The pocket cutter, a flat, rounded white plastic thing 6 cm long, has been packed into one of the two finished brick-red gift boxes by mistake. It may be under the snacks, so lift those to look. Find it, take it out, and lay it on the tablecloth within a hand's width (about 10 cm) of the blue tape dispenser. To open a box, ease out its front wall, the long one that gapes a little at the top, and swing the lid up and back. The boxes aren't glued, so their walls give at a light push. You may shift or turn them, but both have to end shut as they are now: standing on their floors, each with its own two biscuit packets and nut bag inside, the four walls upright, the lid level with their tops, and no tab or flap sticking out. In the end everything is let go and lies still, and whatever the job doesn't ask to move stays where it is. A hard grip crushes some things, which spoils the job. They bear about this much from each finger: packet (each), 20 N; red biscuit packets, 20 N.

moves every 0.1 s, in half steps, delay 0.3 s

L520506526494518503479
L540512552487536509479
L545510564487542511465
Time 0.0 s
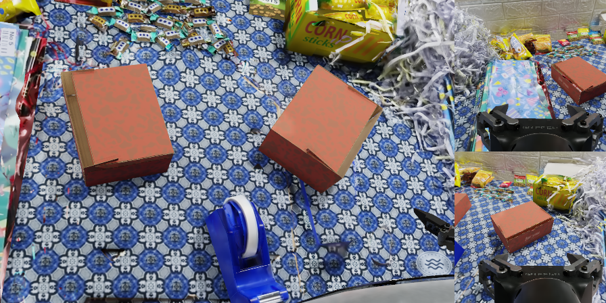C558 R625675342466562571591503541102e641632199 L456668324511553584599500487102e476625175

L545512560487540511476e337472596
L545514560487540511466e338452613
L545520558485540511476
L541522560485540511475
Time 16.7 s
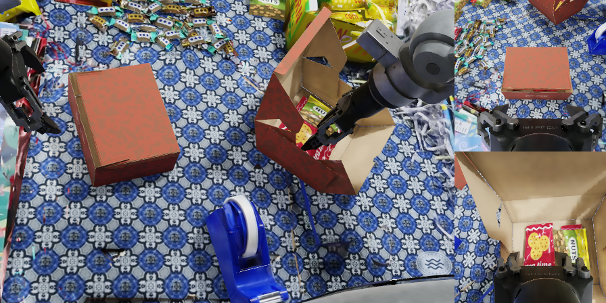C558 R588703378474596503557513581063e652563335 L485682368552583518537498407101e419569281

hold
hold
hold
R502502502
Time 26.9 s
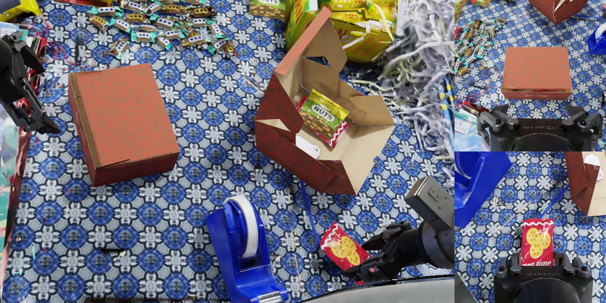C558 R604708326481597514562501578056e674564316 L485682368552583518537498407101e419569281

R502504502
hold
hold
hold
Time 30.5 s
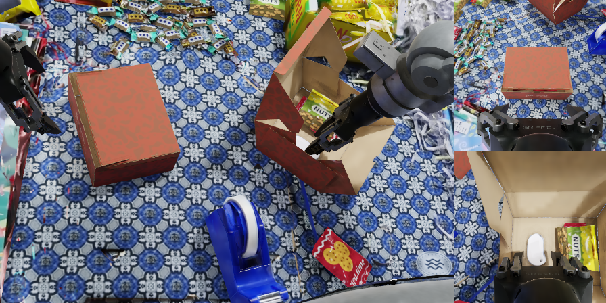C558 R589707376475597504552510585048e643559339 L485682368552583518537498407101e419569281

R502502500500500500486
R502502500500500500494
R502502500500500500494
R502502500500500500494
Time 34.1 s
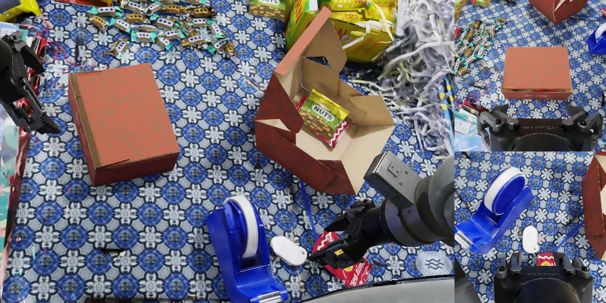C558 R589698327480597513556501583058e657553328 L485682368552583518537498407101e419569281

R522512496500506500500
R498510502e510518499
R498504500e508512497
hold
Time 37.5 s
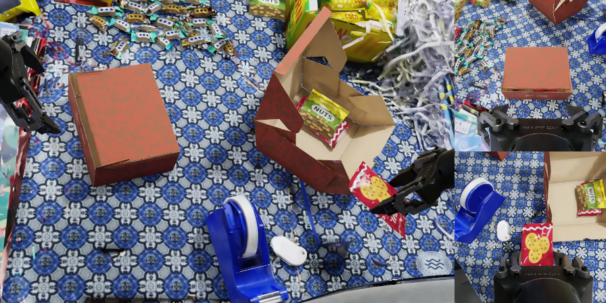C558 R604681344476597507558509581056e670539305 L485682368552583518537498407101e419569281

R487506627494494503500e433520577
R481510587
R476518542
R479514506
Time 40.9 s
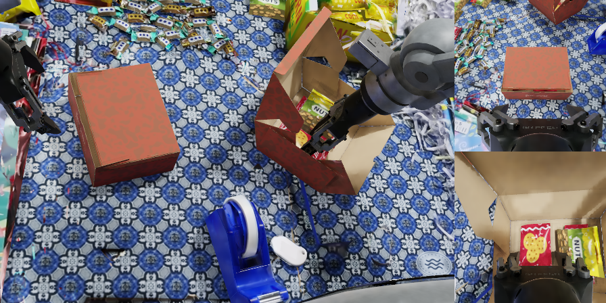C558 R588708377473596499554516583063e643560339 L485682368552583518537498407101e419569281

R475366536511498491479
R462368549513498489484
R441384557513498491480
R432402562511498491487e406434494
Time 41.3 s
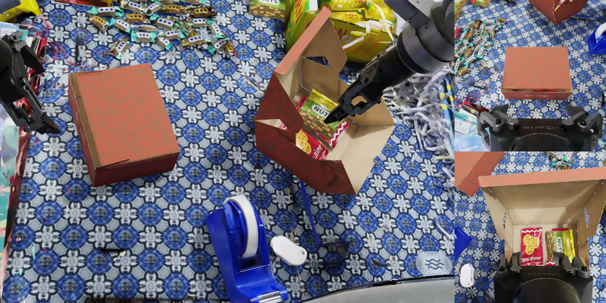C558 R591682382476597503555511583053e646544331 L485682368552583518537498407101e419569281

R410444571506498495492e380464520
R395476581504498496500
R438536547
R483576515
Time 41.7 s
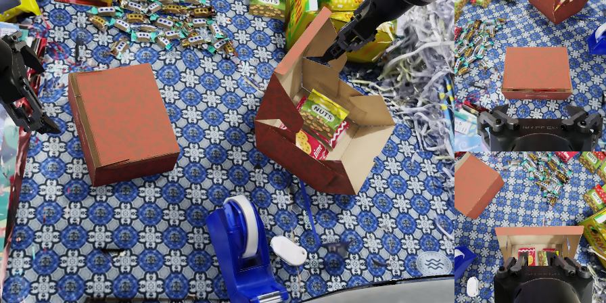C558 R578661393481598509555503583031e634532328 L485682368552583518537498407101e419569281

R536562477e503514508
R560522459e523482484
R566504459
R560510459
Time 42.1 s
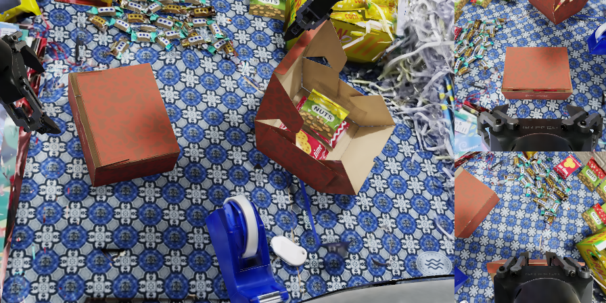C558 R568668400482598511554501584030e622535335 L485682368552583518537498407101e419569281

R511550487
R466584517
R443604527
R445602533
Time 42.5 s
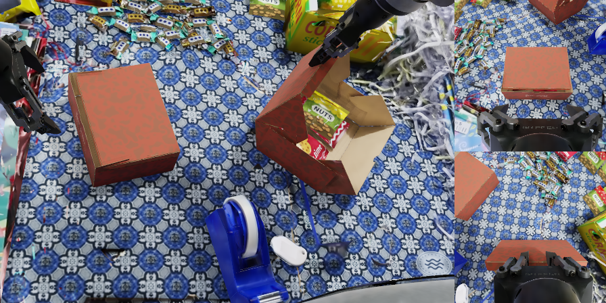C558 R579671394482598511555501584030e626535333 L485682368552583518537498407101e419569281

R468596521
R489594507
R506560495e515550515
R513526489e526524504
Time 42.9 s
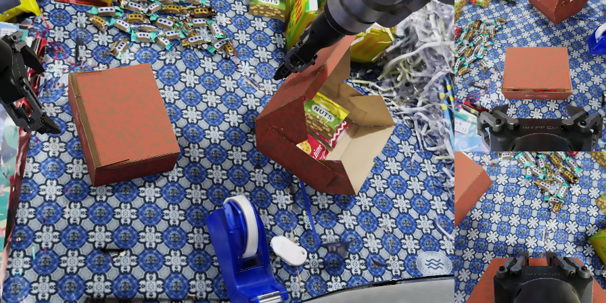C558 R570691399482598510555501584030e619549342 L485682368552583518537498407101e419569281

R508498495503502506500
R505494492507500511500
R507490491509500515500
R509488491509500515500
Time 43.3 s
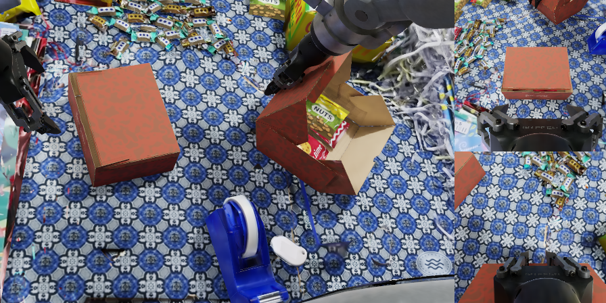C558 R570701399482598511555501584030e621558346 L485682368552583518537498407101e419569281

R515488487507500513500
R515488487507500515500e558500483
R515490487509500515500e560504481
R513490487509502515500
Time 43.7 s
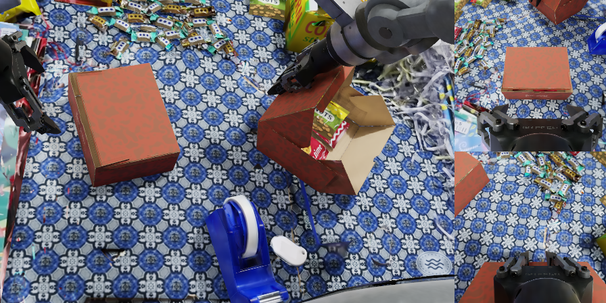C558 R571699398472594518554501584030e629557343 L485682368552583518537498407101e419569281

R511492485507500513500
R513494489505500510500
R509498493
R504500494
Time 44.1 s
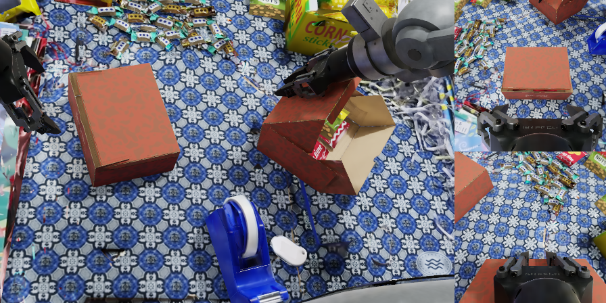C558 R574696397462589524554501584030e640557340 L485682368552583518537498407101e419569281

hold
hold
hold
hold
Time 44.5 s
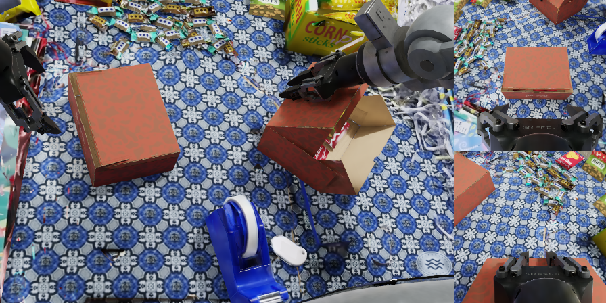C558 R575696396459587525554501584030e643557339 L485682368552583518537498407101e419569281

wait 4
R496478502498500498500
R490458503496500496500
R524426482499498494500
R564408455499498494500
R589402445496502496500e584428407
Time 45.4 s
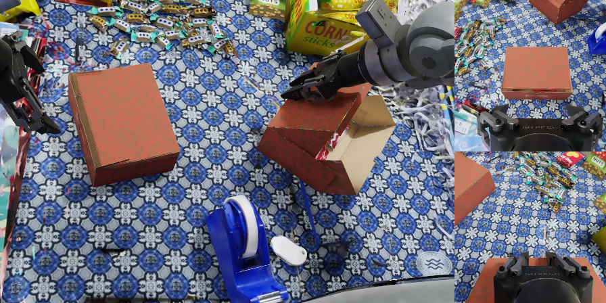C558 R576693395460589524555502584030e645555337 L485682368552583518537498407101e419569281

R585404443496500496500e585440395
R560490459
R538576473
R524598472
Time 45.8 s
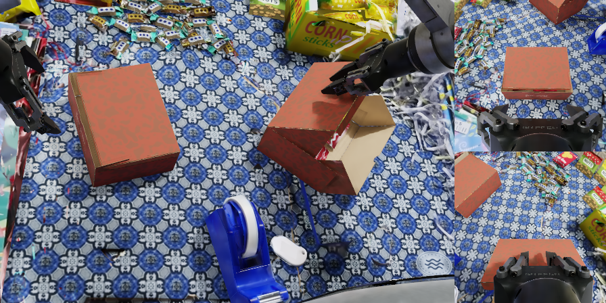C558 R589676387464591522554501584030e654543326 L485682368552583518537498407101e419569281

R511570489e506548525
R497542506e502538520
R494534505
R493524507
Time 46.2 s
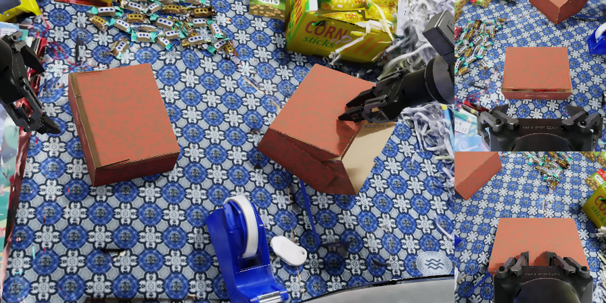C558 R596686381465591521554501584030e660547323 L485682368552583518537498407101e419569281

R494518505
R525500486
R557486465
R574480454
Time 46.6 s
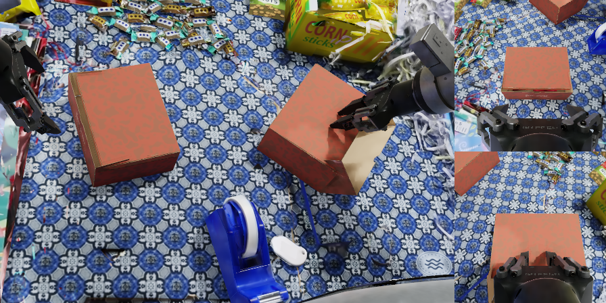C558 R596692382465591521554501584030e660552325 L485682368552583518537498407101e419569281

R572478454
R589514443e569514426
R606548431e573538426
R554582458496504502500
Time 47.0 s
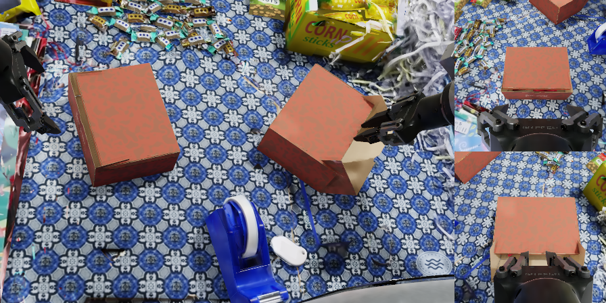C558 R607690375465591521553501585030e667551318 L485682368552583518537498407101e419569281

R494594505
R468552525
R470510520e488516523
R470472526e498494500
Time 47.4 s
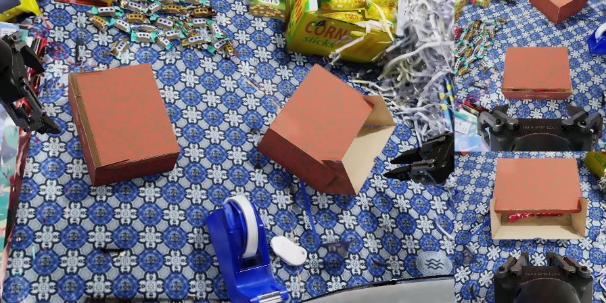C558 R621701366464591521554501584030e677556309 L485682368552583518537498407101e419569281

R472458522
R470460520
R470470520
R475484516
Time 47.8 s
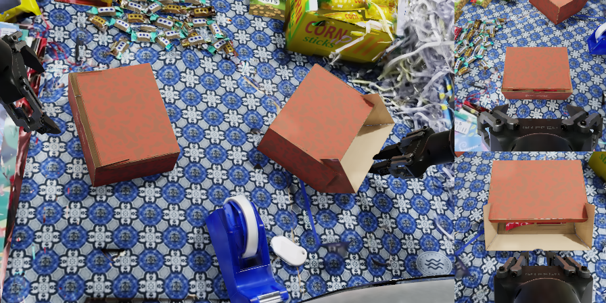C558 R615703370465591521554502584030e674560315 L485682368552583518537498407101e419569281

R475492516
R481498512
R487500511
R495502508
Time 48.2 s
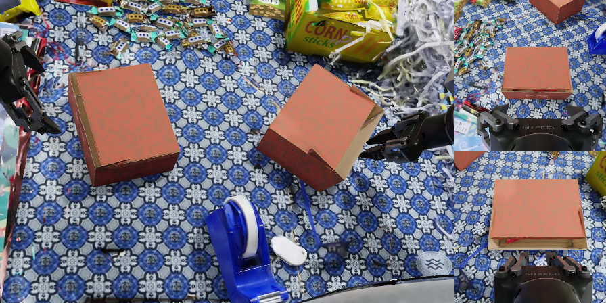C558 R610698373464591521554502584030e673558316 L485682368552583518537498407101e419569281

R500500504
hold
hold
hold
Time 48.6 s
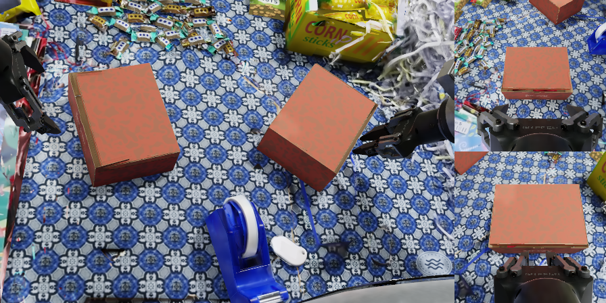C558 R608698374464591521554502584030e671558317 L485682368552583518537498407101e419569281

R521470490504502504515
R544440478505502506515
R534418479507502513540
R513404489511502517540
R500440498507502511540e538504427
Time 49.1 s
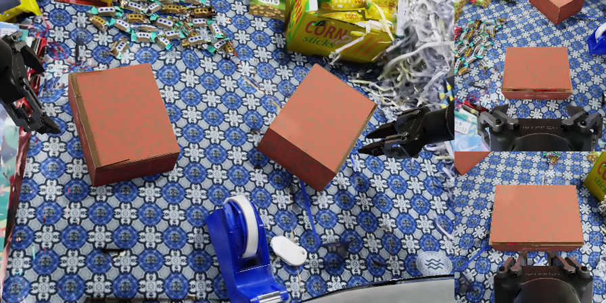C558 R611694373463590522554501584038e674556312 L485682368552583518537498407101e419569281

R496480500502500504531e517512471
R494498497500500502519
R498498500500500500508
hold
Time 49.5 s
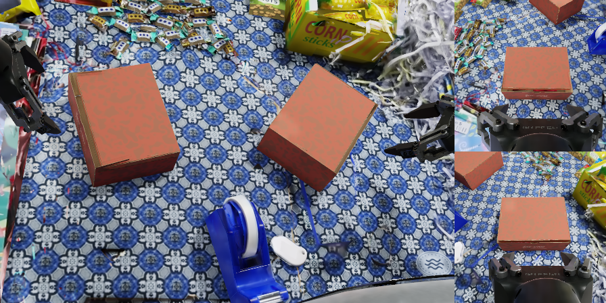C558 R615680371457586527555501584088e683554296 L485682368552583518537498407101e419569281

hold
hold
hold
hold
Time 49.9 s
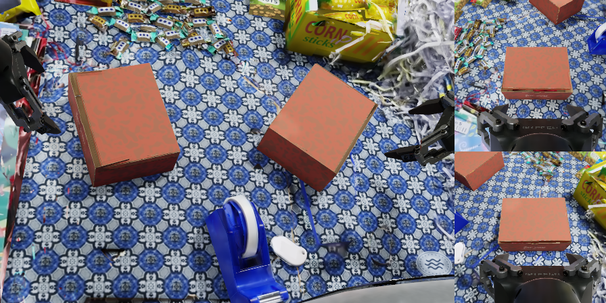C558 R614680371457586527555501584101e684555295 L485682368552583518537498407101e419569281

hold
hold
hold
hold
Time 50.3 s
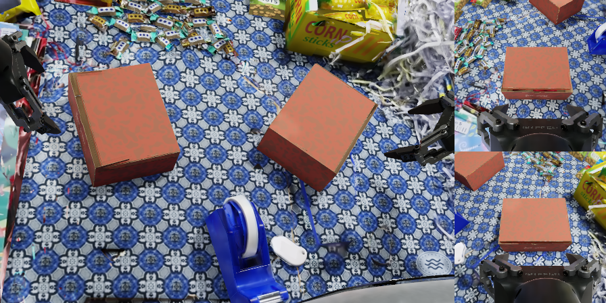C558 R614680371457586527555501584101e684555295 L485682368552583518537498407101e419569281

hold
hold
hold
hold
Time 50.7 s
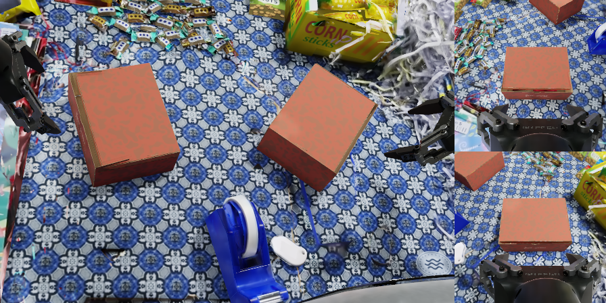C558 R614680371457586527555502584101e684555295 L485682368552583518537498407101e419569281

hold
hold
hold
hold
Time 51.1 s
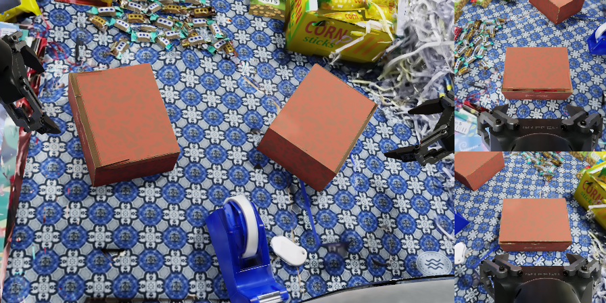C558 R614680371457586527555501584101e684555295 L485682368552583518537498407101e419569281

done
